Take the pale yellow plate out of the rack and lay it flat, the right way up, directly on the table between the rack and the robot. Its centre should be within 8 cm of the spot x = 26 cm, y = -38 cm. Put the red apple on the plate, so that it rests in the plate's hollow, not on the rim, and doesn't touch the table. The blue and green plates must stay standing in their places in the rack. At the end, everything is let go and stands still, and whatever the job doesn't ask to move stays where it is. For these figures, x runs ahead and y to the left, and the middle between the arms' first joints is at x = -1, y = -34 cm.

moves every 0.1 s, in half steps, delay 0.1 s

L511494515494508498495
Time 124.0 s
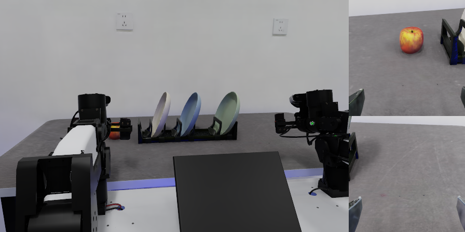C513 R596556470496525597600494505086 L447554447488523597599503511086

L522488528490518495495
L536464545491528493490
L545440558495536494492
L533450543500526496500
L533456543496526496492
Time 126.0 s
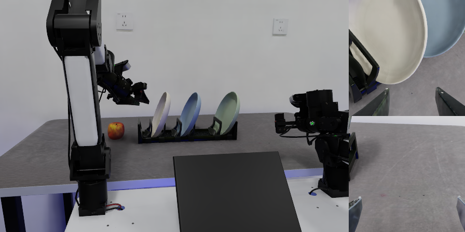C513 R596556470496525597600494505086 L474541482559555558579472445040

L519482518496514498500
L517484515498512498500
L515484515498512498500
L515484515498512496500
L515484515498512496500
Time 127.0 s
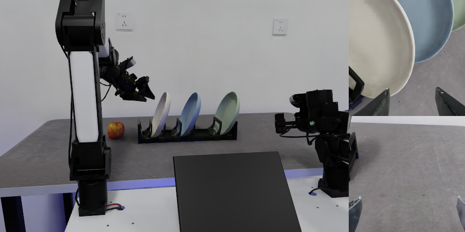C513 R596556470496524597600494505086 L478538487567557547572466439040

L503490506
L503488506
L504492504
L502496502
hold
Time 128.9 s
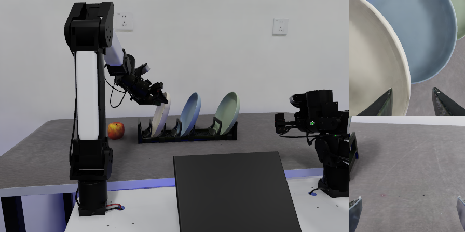C513 R596556470496524597600494505086 L491544495570555546569466436035

L505508512
L505506510
L505506510
L507510513
L507510513
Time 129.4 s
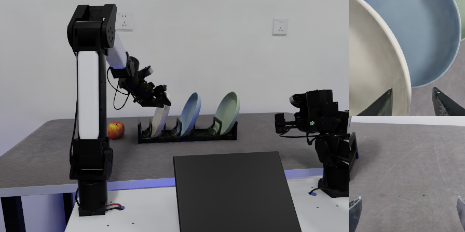C513 R596556470496524597600494505086 L493547497570555546569466436035

L503506510
L499502508500496500465
L497500508500496500465
L498500506500496500480
hold
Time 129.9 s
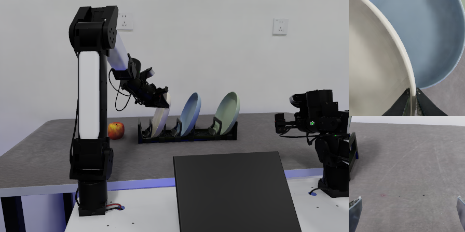C513 R596556470496524597600494505086 L494548498569555547570465437004

L500498504
hold
hold
hold
hold
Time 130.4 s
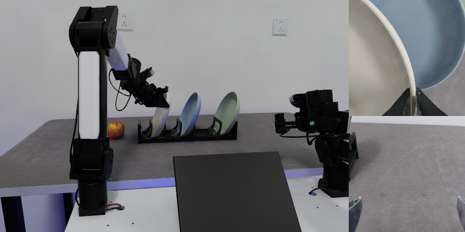C513 R596556470496524597600494505086 L494547498569555547570465438004

hold
hold
L504488500
L508474501
L512454501
L516442499
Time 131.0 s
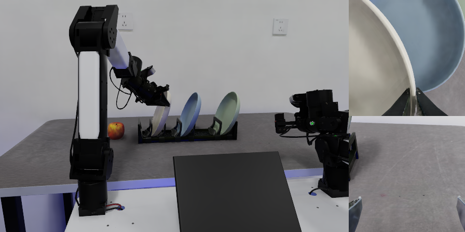C513 R596556470496524597600494505086 L495544499569555547570465438004

L518434500
L518434500
L516440499
L514446499
L510460497
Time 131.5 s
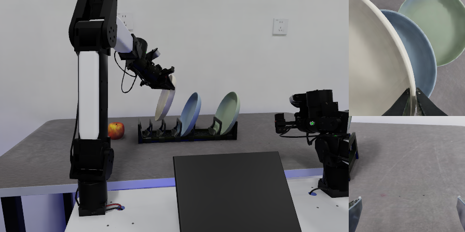C513 R596556470496524597600494505086 L499530500569554548570466437004

L508470497
L502486498
L500494500
hold
hold
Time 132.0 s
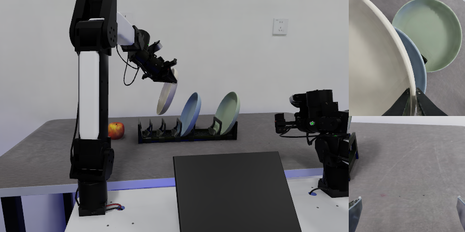C513 R596556470496524597600494505086 L501525500569555547570466438004

hold
hold
hold
hold
L502504478503504510496
L506508456504510518496
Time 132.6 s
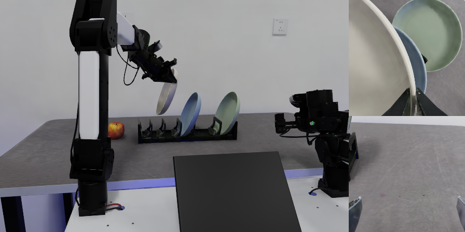C513 R596556470496524597600494505086 L500525499568556548571467438004

L512512433508516527496
L512520425507518531496
L507518440506516527496
L507520440506516527496
L508524432507516531496
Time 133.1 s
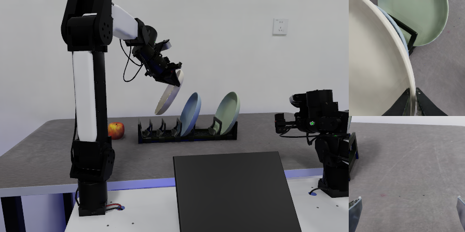C513 R596556470496524597600494505086 L503527485561567543568485428004

L509520441506514525496
L507520442506514525496
L507524436507516531496
L509520443506514527496
L509524445506514527496
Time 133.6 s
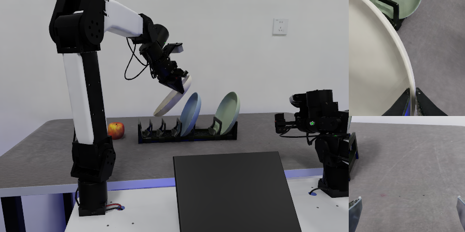C513 R596556470496524597600494505086 L507531470551576539559502419004

L509530439507516531496
L509524447506514525496
L508526449506514525496
L513532443507514531496
L510528451506512525496
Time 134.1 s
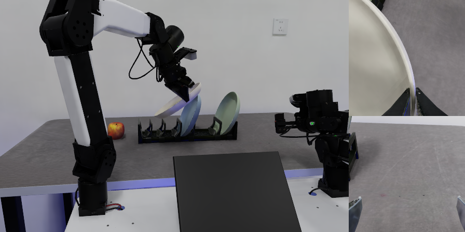C513 R596556470496524597600494505086 L511536458540583538548516414004

L510532457506512527496
L514540453507514531496
L511534461506512525496
L511540467506512527496
L517548467509512533496
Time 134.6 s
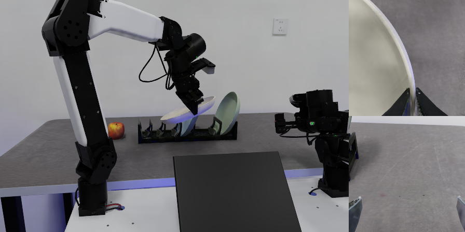C513 R596556470496524597600494505086 L516544446527588539531530410004

L512542471506510525496
L510546479508510527496
L515554483509512531496
L513546487506510525496
L508546497508512525496
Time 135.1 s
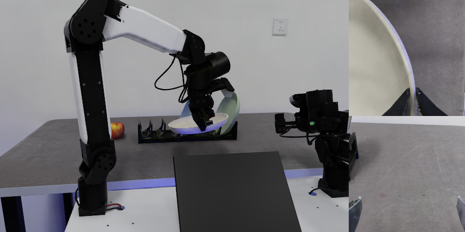C513 R596556470496524597600494505086 L522556440511591539512538408004

L512556503511514531496
L508546501508512525496
L511544509507506513496
L515546517507504507496
L517554513503504508496
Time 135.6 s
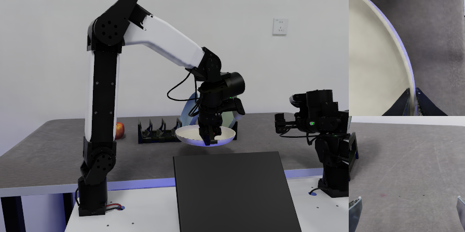C513 R596556470496524597600494505086 L525566441502590543500543410004

L511542509503502506496
L505532506
L499528506
L496528504
L494524503
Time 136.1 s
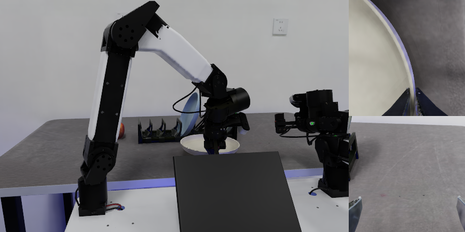C513 R596556470496524597600494505086 L529575442501590544498544410004

L494514503
L492514503
L490516501
L488520501
L488518501
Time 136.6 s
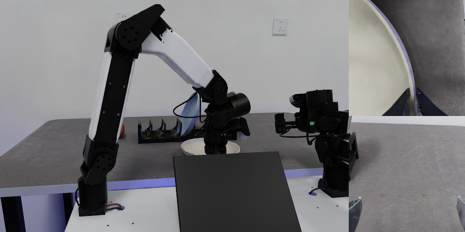C513 R596556470496524597600494505086 L529579442502590544498544410004

L490514503
L490508503
L490506501
L490504501
L488504501
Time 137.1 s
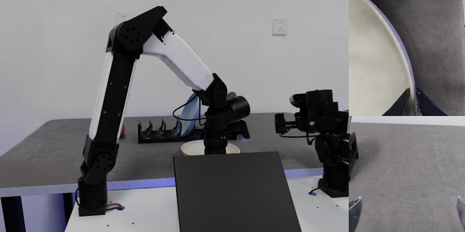C513 R596556470496524597600494505086 L529580442502590544498544410004

L488504501
L488504501
L492502499
L494502499
L494502498
L496502498
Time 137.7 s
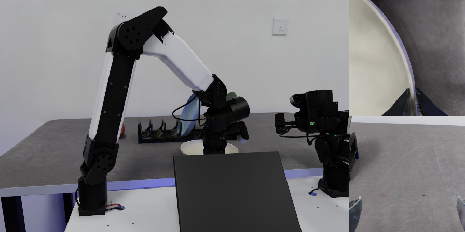C513 R596556470496524597600494505086 L528581443501589545498545411004

hold
hold
L500500500498500500517
L502498500500500500517
L504496500500500498512
L506496501
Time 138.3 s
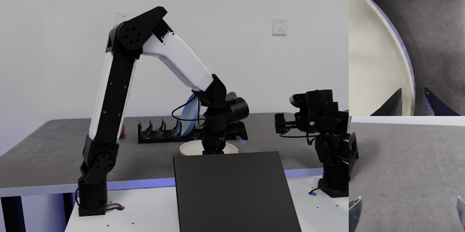C513 R596556470496524597600494505086 L527581443499589545497545411019

L507472489
L504446474
L487434485501488492500
L466436503501474486500
L448452524502464482508
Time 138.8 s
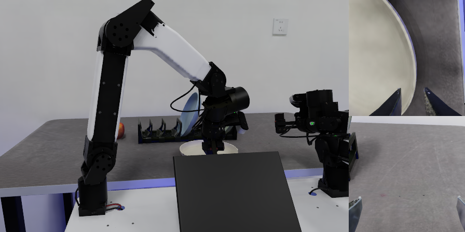C513 R596556470496524597600494505086 L525572440500589545502545411019

L443466533500460480508
L466486521499474488505
L470486522499476486506
L457480529500470482505
L445472537500462478507
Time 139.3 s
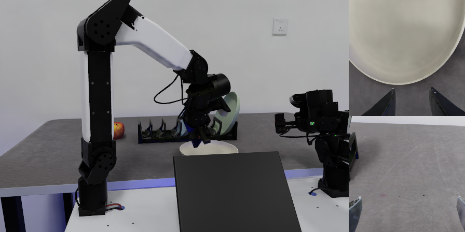C513 R596556470496524597600494505086 L512564448498589546532544416031

L447474538500462478505
L447476536500462478507
L447476538500460478505
L447474538500460478507
L449474538500462478505
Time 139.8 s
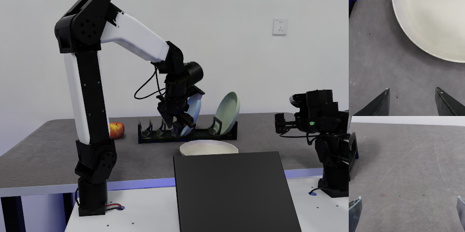C513 R596556470496524597600494505086 L498559456496589545561538430041

L450472542502462476507
L452474544504462476505
L452476546504462478507
L452478550504462478505
L451482552502462476507
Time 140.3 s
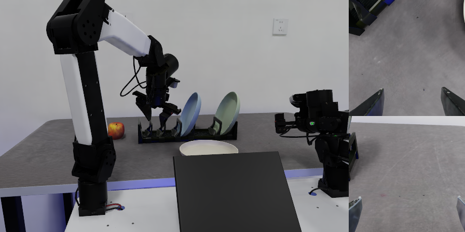C513 R596556470496524597600494505086 L483555466495590544585527455051

L453484552502462476505
L455486554504462478507
L455490554504462478505
L455494556504462478507
L455494560506462478505
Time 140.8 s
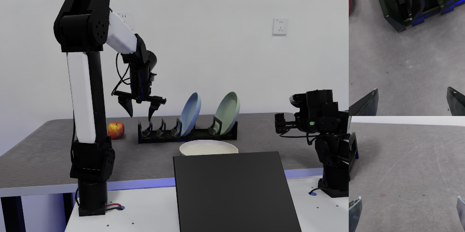C513 R596556470496524597600494505086 L468554478494591541599512488063

L454496564506462478507
L454498566506460478505
L456498567506460478507
L454500564506460478505
L454500564506462478508
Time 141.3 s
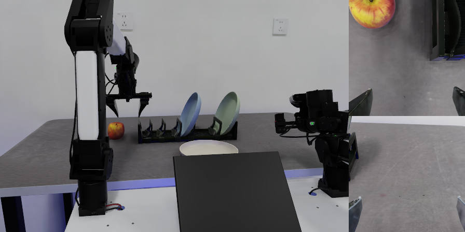C513 R596556470496524597600494505086 L457555490495591540598498518072

L457500559506464480506
L474498542503476486500
L479498534503480490505
L481500533503482490500
L477500532503482490500
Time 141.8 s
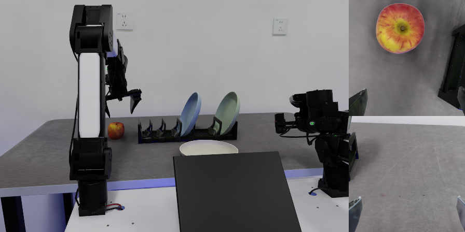C513 R596556470496524597600494505086 L448556500495592540591487540081

L482498529503484490500
L488498523503488492500
L492498521504490494500
L492498519504492496500
L490496521504492496500
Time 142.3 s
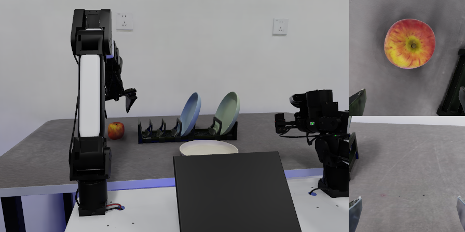C513 R596556470496524597600494505086 L444557504496592539585483550082

L490496521502492496500
L490498519502492494500
L495498516502494496500
L499496512
L501496510
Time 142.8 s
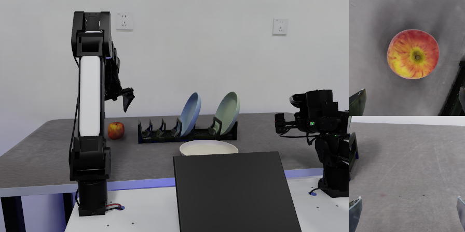C513 R596556470496524597600494505086 L441557507496592539581481555082

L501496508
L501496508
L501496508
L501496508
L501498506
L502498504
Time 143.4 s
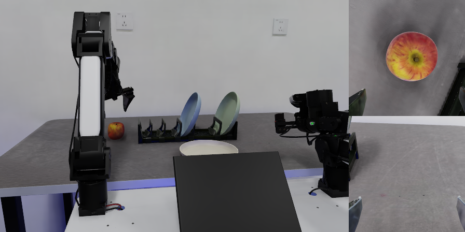C513 R596556470496524597600494505086 L441557507496592540581480555082

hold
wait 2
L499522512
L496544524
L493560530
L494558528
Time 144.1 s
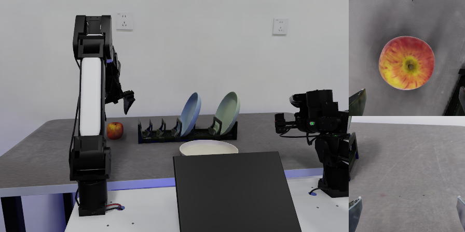C513 R596556470496524597600494505086 L441562511496591540581480555082

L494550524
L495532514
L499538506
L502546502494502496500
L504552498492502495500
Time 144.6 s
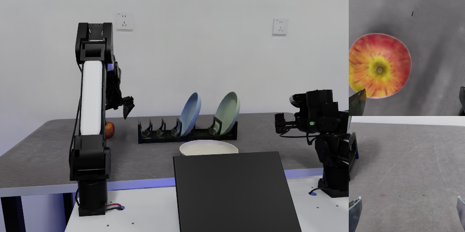C513 R596556470496524597600494505086 L438567518492589545581480555083

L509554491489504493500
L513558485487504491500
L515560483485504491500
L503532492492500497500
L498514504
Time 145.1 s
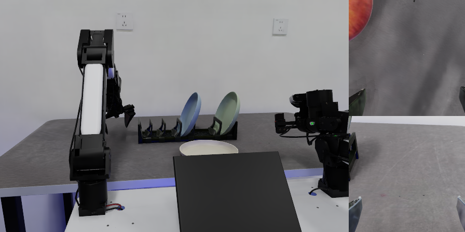C513 R596556470496524597600494505086 L440577517496591540581480555083

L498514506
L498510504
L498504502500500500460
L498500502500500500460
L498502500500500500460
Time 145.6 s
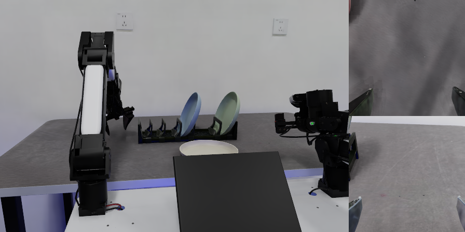C513 R596556470496524597600494505086 L440578518496591540581479555050

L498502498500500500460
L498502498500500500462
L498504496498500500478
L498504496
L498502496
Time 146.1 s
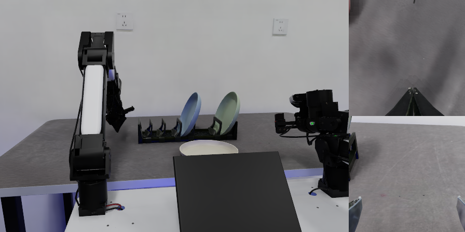C513 R596556470496524597600494505086 L440578518496591541581479555000

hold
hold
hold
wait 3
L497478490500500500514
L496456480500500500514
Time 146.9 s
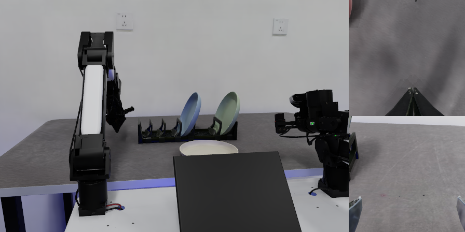C513 R596556470496524597600494505086 L440578518496592540581480555002

L481424468502504504537
L469406465501508506528
L450426476499516512537
L438450493497520516524
L446468499497520516513
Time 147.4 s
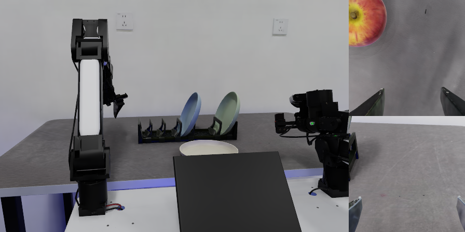C513 R596556470496524597600494505086 L430561512493591540586485549060

L453480504497520514517
L457488506497518514516
L461490509497516512509
L469490507497514510500
L475490506499510508500
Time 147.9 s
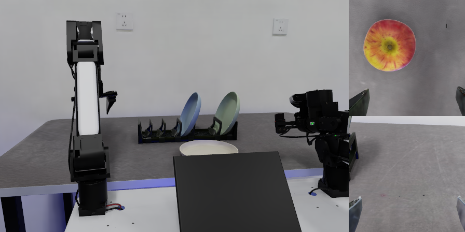C513 R596556470496524597600494505086 L421559513490592538593494537077

L479492506499508506508
L481492506499508506508
L484494505499506506505
L484494505501506506500
L483492507501506506500
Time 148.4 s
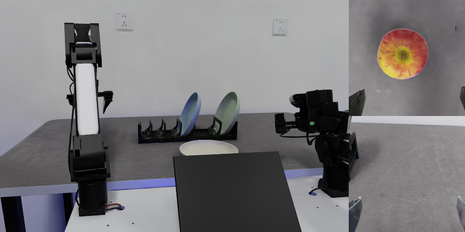C513 R596556470496524597600494505086 L417558513489592538595498532084

L485492509502504504500
L492492505
L498496504
L500496504
L498494504
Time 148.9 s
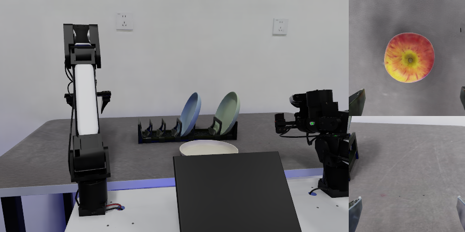C513 R596556470496524597600494505086 L415558514489592538595500530084

L498494504
L500496502
hold
hold
L495520512
L492542521
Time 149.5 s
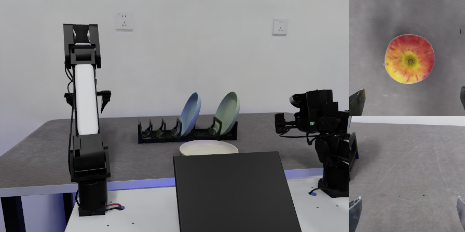C513 R596556470496524597600494505086 L415558515488591539595500530084

L490560527
L490558527
L492550523
L495530516
L495522516
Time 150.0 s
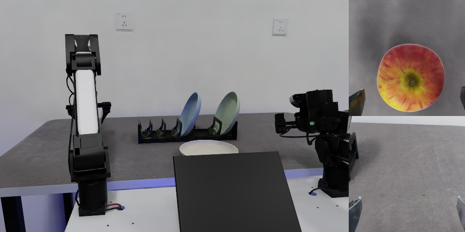C513 R596556470496524597600494505086 L413571520488592538595500530084

L495522516
L495524512
L495518510
L495512510
L497512508
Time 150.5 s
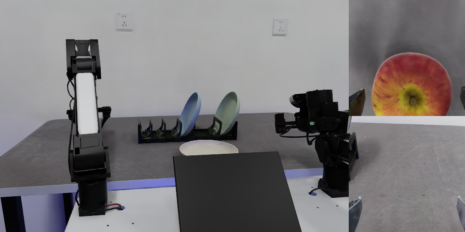C513 R596556470496524597600494505086 L413575522488592538595500530084

L497514508
L497514508
L497516508
L498510506
L498504504502500500460
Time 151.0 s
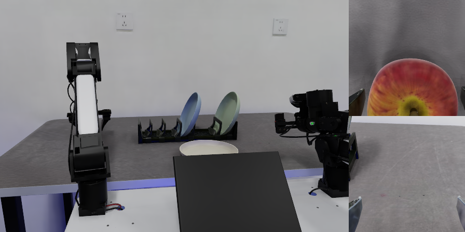C513 R596556470496524597600494505086 L412578523488592538595500530084

L498500504502500500460
L498500502500500500460
L500500500500500500460
L500500500500500500460
L500500500500500500460
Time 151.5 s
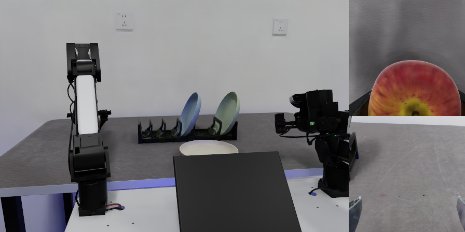C513 R596556470496524597600494505086 L412579524488591539595500530065

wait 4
L502486498
L504470494
L513450483
L524432476
L533438469
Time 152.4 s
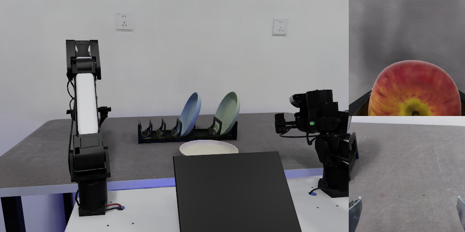C513 R596556470496524597600494505086 L413573522488592539595500530065

L535450463
L527466468
L520472476
L511486487
L506494495
